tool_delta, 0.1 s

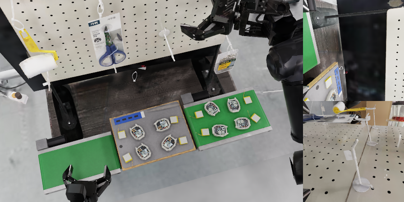R 72 604 518, -94 14 32, 30 -13 95, 107. L -202 1054 259, 3 24 97, 100 -1 -3, 107. Camera 1198, 0 91 42, 100 0 0

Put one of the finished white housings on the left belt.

L505500499
